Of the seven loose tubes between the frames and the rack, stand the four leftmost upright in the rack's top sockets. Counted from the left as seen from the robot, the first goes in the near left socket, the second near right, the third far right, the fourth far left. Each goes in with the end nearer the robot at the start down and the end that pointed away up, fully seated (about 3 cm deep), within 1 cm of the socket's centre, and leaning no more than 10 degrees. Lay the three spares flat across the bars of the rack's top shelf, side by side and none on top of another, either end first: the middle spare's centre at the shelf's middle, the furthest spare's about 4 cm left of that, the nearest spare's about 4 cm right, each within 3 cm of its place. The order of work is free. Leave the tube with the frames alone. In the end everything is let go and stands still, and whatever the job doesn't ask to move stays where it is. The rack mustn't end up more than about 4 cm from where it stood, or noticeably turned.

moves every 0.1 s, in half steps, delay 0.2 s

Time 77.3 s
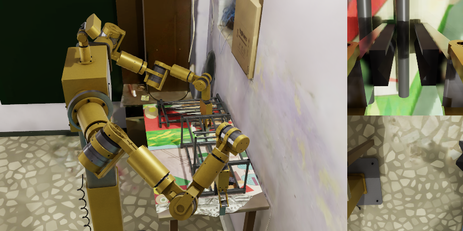C534 R542791517502600502511502401091e508739477 L546854723505600501539499408011e476749738

L500500500500500500491
L500500500500500500491
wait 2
L501490504
L501480509
L503458505
L503438503
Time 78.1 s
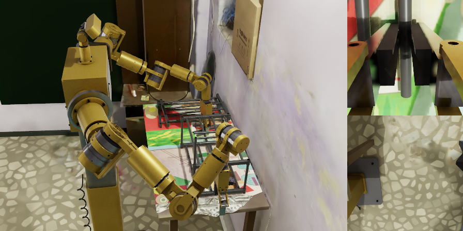C534 R542791517502600502511502401091e508739477 L546851723505600501538499408011e476748740

L505436504512500489491
L506442506522502478491
L503448503525508477491
L504450506525506477491
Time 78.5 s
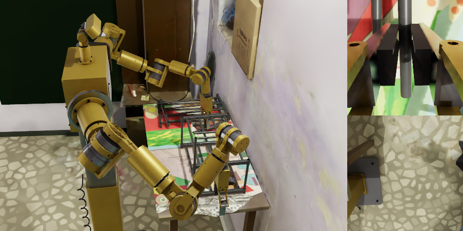C534 R542791517502600502511502401091e508739477 L547839723513599508539503408010e475748744

L511448499525506477491
L511448493524508478491
L514448496522506478491
L516448501525506477491
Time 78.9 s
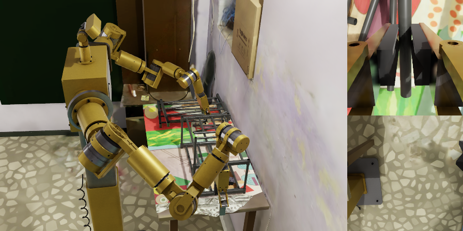C534 R542791517502600502511502401091e508739477 L549828725530592526537514408010e472751746

L508472501515504486491
L502496494
hold
hold
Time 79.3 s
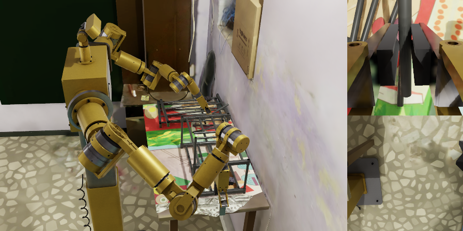C534 R542791517502600502511502401091e508739477 L551821725540585535537520409010e472752744

hold
L506494506503500497491e500498500
L523482518513500487491e503498497
L545462530523500474491e504496495
L562440529532504462491e505496491
L572418513535510452491e506496489
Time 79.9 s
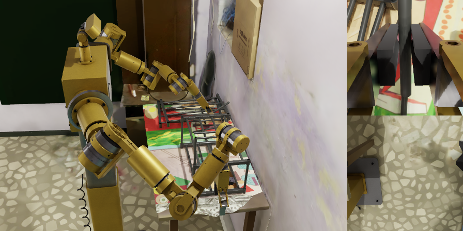C534 R542791517502600502511502401091e508739477 L556817728548577542540524411010e472752744

L573402488537516445491e504496487
L565396456534524442491e505498485
L549400421529534444491e504500489
L528414396525540449491e502500488
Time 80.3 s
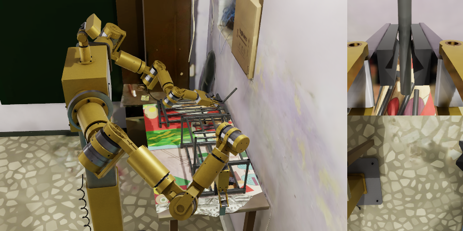C534 R542791517502600502511502401091e508739477 L571797726577539550541529414010e473751741

L507436389518540458491e502502488
L494456391515538467491e501502490
L485476411510532476491e500502494
L487488445506520487491e501502498
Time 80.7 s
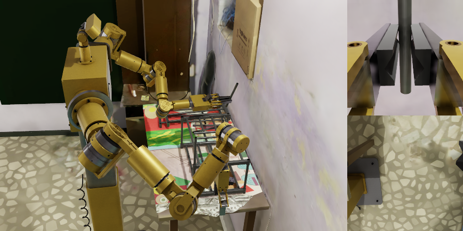C534 R542791517502600502511502401091e508739477 L574782703596504528525530408010e474752739

L496498482503508497491e500500500
hold
hold
hold
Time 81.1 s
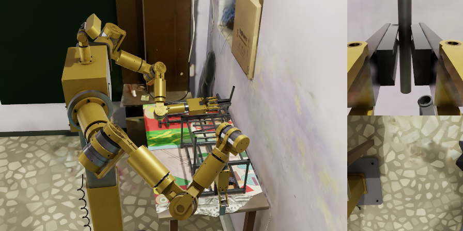C534 R542791517502600502511502401091e508739477 L573780697598498519519531407010e474752738

hold
L502506494e499504491
L502522486e497510478
L501524484e495512477
L500514487e496508486
L499504496
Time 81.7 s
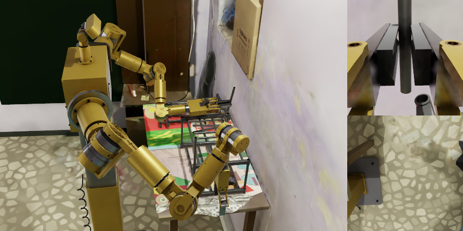C534 R542791517502600502511502401091e508739477 L574783695598498519519531407010e473753737

hold
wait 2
L499506496
L501510492
L501508492
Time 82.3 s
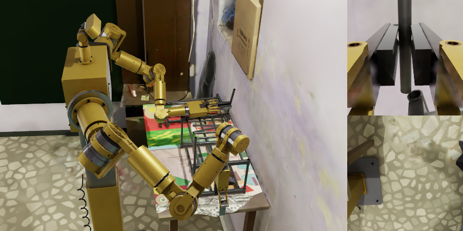C534 R542791517502600502511502401091e508739477 L574784694598498519519531407010e473753735

L500506494
L499504496
L499504496
L501504496
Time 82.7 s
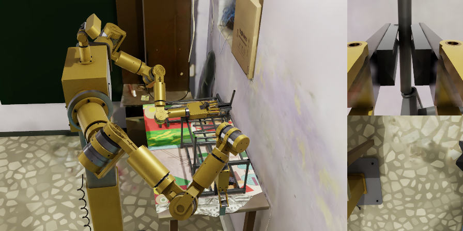C534 R542791517502600502511502401091e508739477 L574785693598498519519531407010e473754733

L501504496
L501502498
L501502498
L499502504490500499491
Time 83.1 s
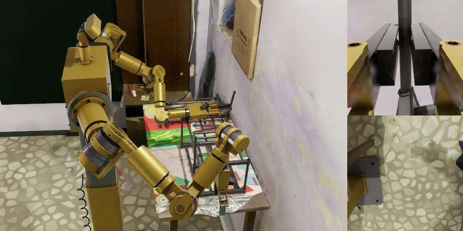C534 R542791517502600502511502401091e508739477 L574786693598498519519531407010e472755733

L498500512480500496491
L499502516478500495491
L497502516478500497491
L498504514480498498491
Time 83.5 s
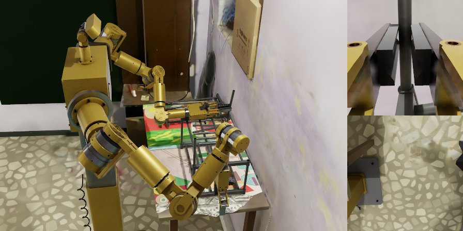C534 R542791517502600502511502401091e508739477 L573786694598498519519517403010e472755734

L498506514482498496491
L497510509486500498491
L499514508490500499491
L499512508492500497491
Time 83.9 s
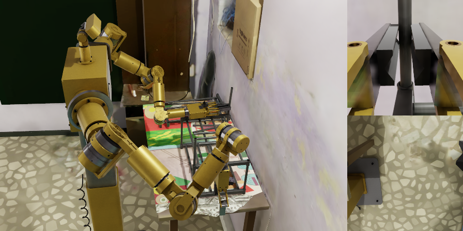C534 R542791517502600502511502401091e508739477 L573788696598498519519505402010e470757735

L498508506
L499508502
L500508500497500501491
L498508499
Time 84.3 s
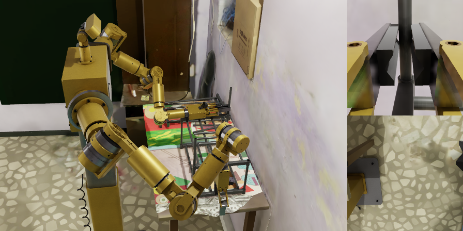C534 R542791517502600502511502401091e508739477 L573789696598497519519501402010e470758736

L500508500
L500508500
L500508500
L500506500
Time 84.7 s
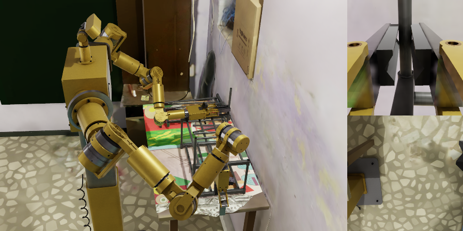C534 R542791517502600502511502401091e508739477 L573790697598498520520500402010e469758736

L498506499
L498506499
L500506500
L500504500
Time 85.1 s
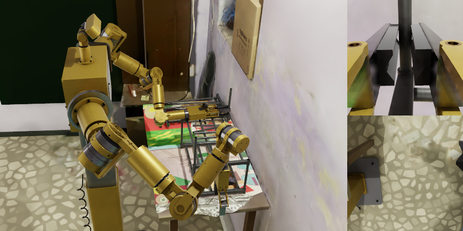C534 R542791517502600502511502401091e508739477 L573792697598498520520500402010e469759735

L500504500
L500506500
L500506500
L498508499
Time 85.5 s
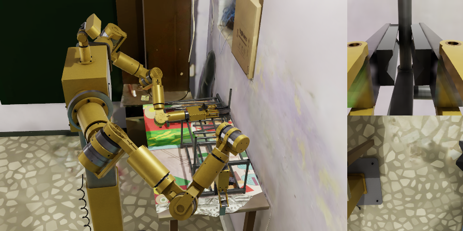C534 R542791517502600502511502401091e508739477 L573792697598497520520500402010e469759735

L498508499
L499510497
L500500500
L500500500500500500491
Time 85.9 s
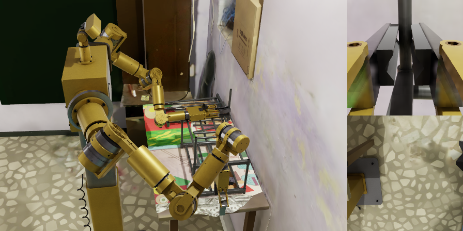C534 R542791517502600502511502401091e508739477 L573792697598497520520501402010e468759735

L499496502
hold
L500500500500500500519
L500500500500500500519
L500500500500500500516
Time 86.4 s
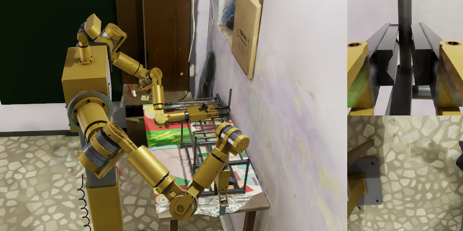C534 R542791517502600502511502401091e508739477 L573792697598497520520500402012e468759735

hold
hold
hold
hold
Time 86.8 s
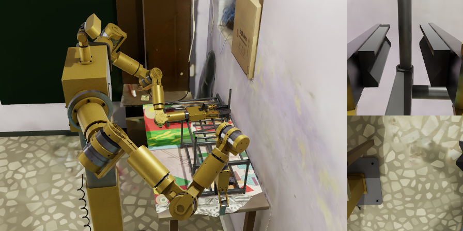C534 R542791517502600502511502401091e508739477 L573792697598497520520500402027e469759735

L487482502
L474464502
L457448496
L444434492
L452448486496494513500
L463462486489490528500
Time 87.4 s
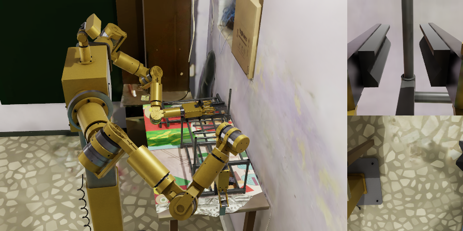C534 R542791517502600502511502401091e508739477 L564782696598497520520502402027e470757738

L470460488486490531500
L473454493486490529500
L485470493491494516500
L499488491
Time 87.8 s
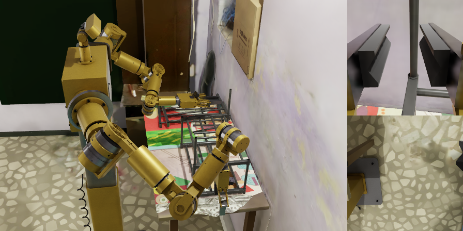C534 R542791517502600502511502401091e508739477 L557774696594520528528501404027e472754737

hold
hold
hold
L504506508503498503500e499500502
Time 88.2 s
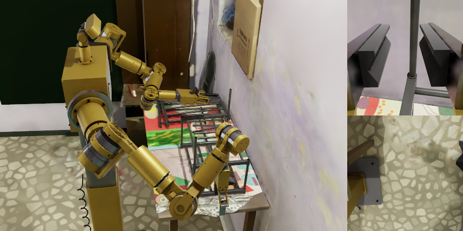C534 R542791517502600502511502401091e508739477 L556772695593522529529500404027e474752735

L516528528508494513500e500500506
L531556559513488525500e498500514
L539582587513484536500e497500522
L536610609512482548500e496502526
L522632623506480557500e492502529
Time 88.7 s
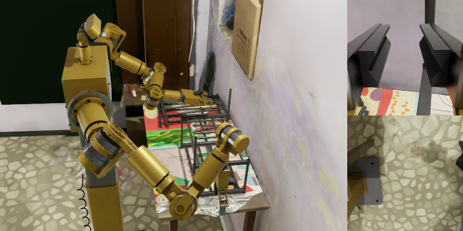C534 R542791517502600502511502401091e508739477 L563787708584539538534516408027e473752738

L503646623496482562500e492504531
L483654608485484565500e491504533
L467652588474486561500e489504532
L458638558463490553500e489506534
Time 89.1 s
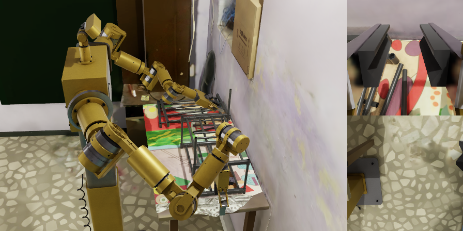C534 R542791517502600502511502401091e508739477 L562819730553574542532528410027e472753744

L454618531456492542500e487506534
L460594512456492532500e486506529
L470570501461492521500e491506522
L481546494470492513500e493504515
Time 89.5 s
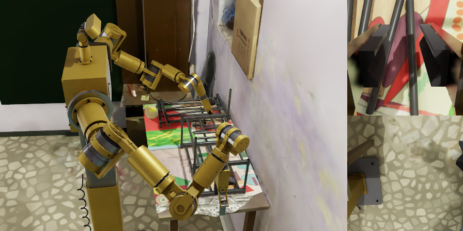C534 R542791517502600502511502401091e508739477 L554841735528594520529512405027e470754749

L489524496483496507500e497502508
L496508499493498502500e499500504
hold
hold
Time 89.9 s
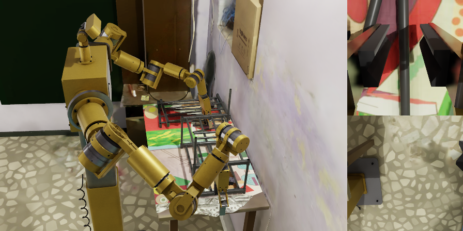C534 R542791517502600502511502401091e508739477 L551847733521597507532500405027e469754752

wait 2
L505514497e503500491
L511542493e506504477
L510546495500502500500e504506474
L502524494e503504484
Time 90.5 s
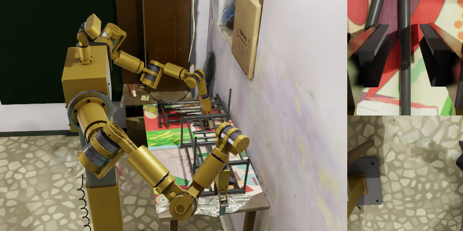C534 R542791517502600502511502401091e508739477 L553852734522597507533499405027e469755751

L497506497
hold
hold
hold
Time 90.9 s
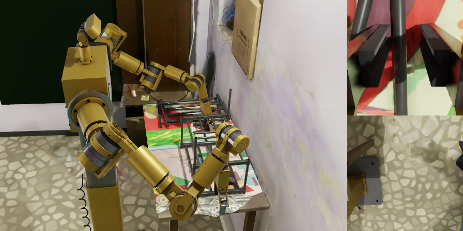C534 R542791517502600502511502401091e508739477 L553854733522597507532500405027e469755749

R500500500500500500460 L501500498500500500473
R500500500500500500460 L501502498500500500473
R500500500500500500468 L500498500500500500483
R500500500500500500487e500488487 L497496501500500500491
L500500500
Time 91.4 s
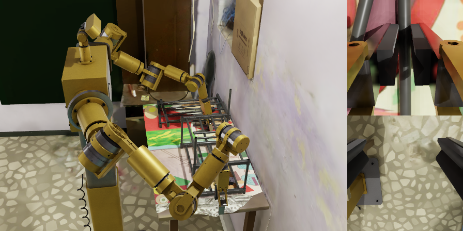C534 R542791517502600502511502401048e508739477 L553852732522597506531499405010e469755749

R500500500 L500500500
R498502506 L502500501500500500514
R499502504
L500498500500500500496
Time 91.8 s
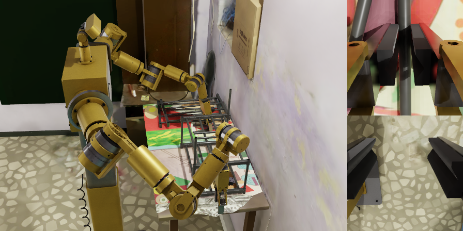C534 R542791517502600502511502401048e508738476 L553853733522597507532500405011e469755749

L500500500500500500490
L500500500500500500494
hold
hold
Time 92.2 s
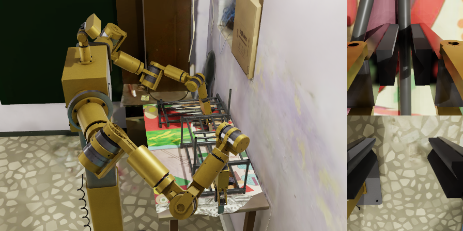C534 R542791517502600502511502401048e508738476 L553853733522597507532500405011e469755749

hold
hold
L509482492499502497500e504492506
L526432466495510496500e519468513
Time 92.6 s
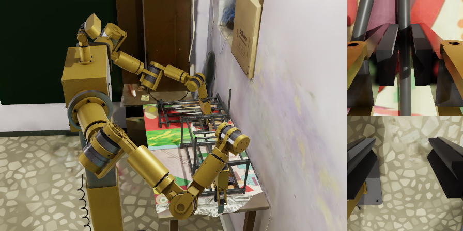C534 R542791518502600502511502401048e508738476 L553852732522597506531499405011e470753750

L537374440494522494500e537436523
L533330425496532492500e546406534
L503318434501538496500e546386540
L465326453506540502500e536378544
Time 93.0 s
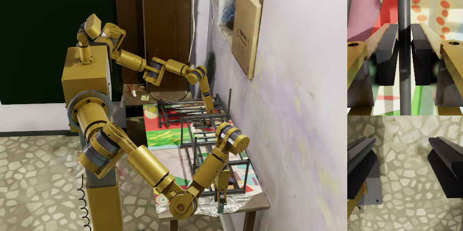C534 R542791518502600502511502401048e508738476 L556827718524597498513495401011e475740755

L435350481511540506500e524380544
L422384508514536509500e511394542
L425420524514526509500e502416532
L453452522511514506500e500448519
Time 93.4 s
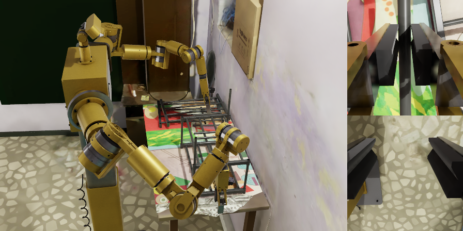C534 R542791518502600502511502401048e508738476 L542802713517598498488501401011e480723761

L484478511506506502500e500478506
L499494502
hold
hold
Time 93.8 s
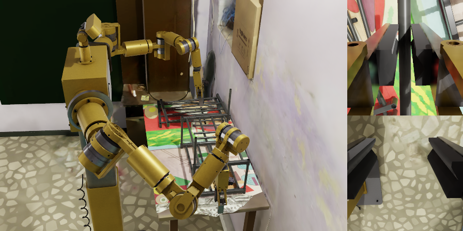C534 R542791518502600502511502401048e508738476 L536796716515599502481505402011e480714764

hold
L510496482495498496500e501502498
L538486430485494487500e506506487
L565472368472490476500e511510472
L575450312458490469500e515514461
L568426280449490469500e514518456
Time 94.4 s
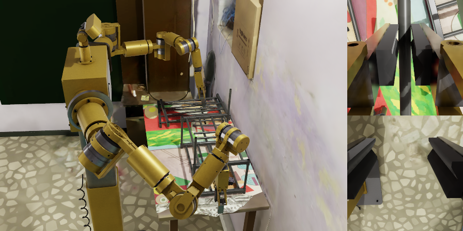C534 R542791518502600502511502401048e508738476 L546792697527596489488492401011e482716760

L548408272444492473500e516518451
L523404291447496482500e513518456
L505412331456500487500e509514461
L497442396471502492500e506510477
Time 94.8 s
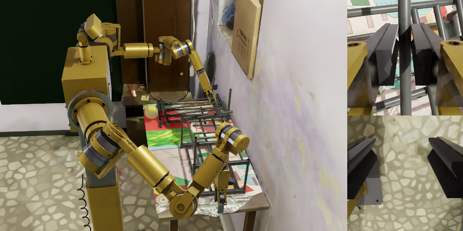C534 R542791518502600502511502401048e508738476 L556775657544580460491460409011e484718754

L494482462490502499500e501504490
L496498492
hold
hold
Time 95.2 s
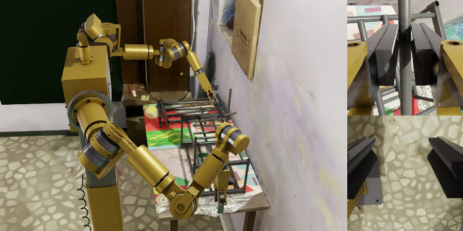C534 R542791518502600502511502401048e508738476 L556768644546573450488449415011e485720750

hold
R498504518506496502500e501504504
R498512565518486504500e500518519
R492522626535474507500e499536540
R482524683551466513500e494554561
R469516728565464513500e489566578
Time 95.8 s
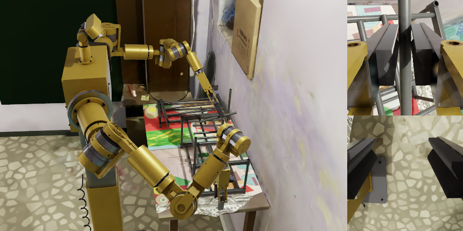C534 R542793536498598520525520405048e507744482 L556767644546573450489449415011e485720750

R461494757578464513500e479576590
R460470761585470511500e467578599
R467444752589482511500e455578603
R479428729589494512500e445574604
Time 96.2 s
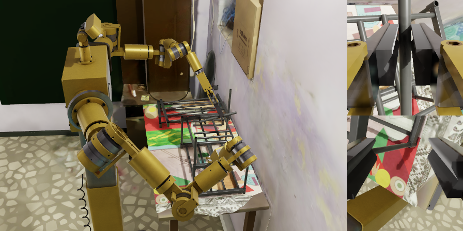C534 R537791582483576563542563435048e503755497 L556767644546573450489449415011e485720750

R499422694582506512500e437564601
R518430656573516514500e433554594
R529448617560522516500e435542582
R534468583546524515500e442532567
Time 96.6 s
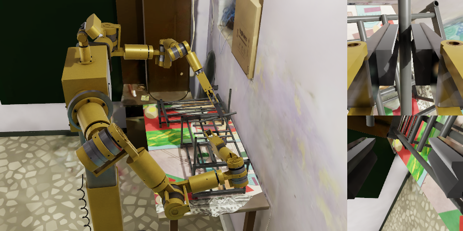C534 R538775623483525595537591482048e493768516 L556767644546573450489449415011e485720750

R528484556532520513500e456520551
R515494530518512510500e473510531
R504498512507504504500e489504513
hold
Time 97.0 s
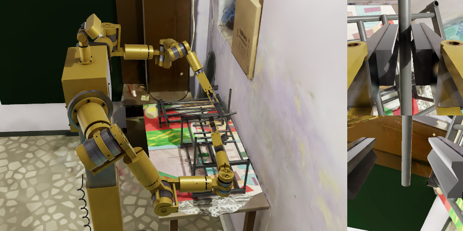C534 R544770636495500600528596501048e484773527 L556767644546573450489449415011e485720750

hold
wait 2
R500502519e503494511
R500508557e506486534
R500506565e506482538
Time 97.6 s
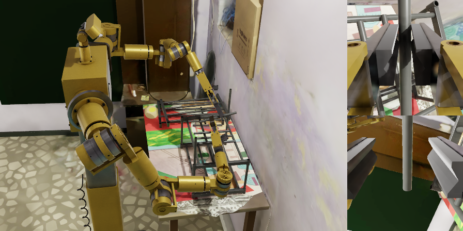C534 R545770637496499600528596502048e483773529 L556767644546573450489449415011e485720750

R494498536e505488523
R497496509
hold
hold
